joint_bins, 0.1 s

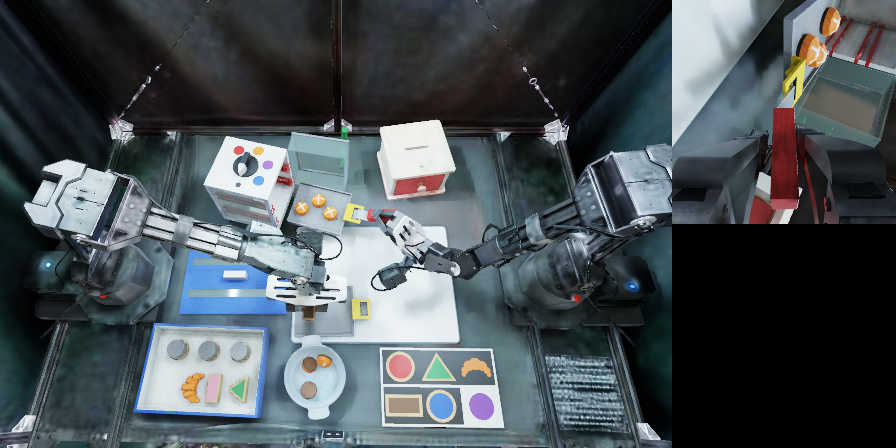R joints 3 7 55 -117 49 50, 130 -96 97, 65 63 -41, 11 46 88, 15. L joints -7 20 7 0 61 -97, -66 53 62, -1 0 -100, 2 100 -1, 25. Camera -255 -14 878, 42 1 -91, 1 -100 -1

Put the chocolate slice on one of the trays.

128 128 128 128 128 128 1 128 131 128 129 126 125 58
